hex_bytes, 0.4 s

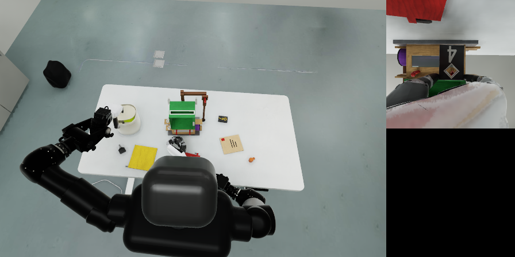R -92 1066 504, 1 35 94, -100 1 1, 36, tips -25 131 203, -32 183 214, -39 127 163, -60 130 156, -82 134 150. L -366 952 551, 12 99 -4, 4 3 100, 77, tips 27 98 188, 26 206 194, 37 127 148, 58 132 141, 79 136 135. Camera 1099, -1 88 47, 100 1 0

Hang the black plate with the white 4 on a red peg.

7AE81480E8267F27F4C8B8008008008008008008008008008008008008008008008008008008008008001E5800800800800800800800800800800800800800800800
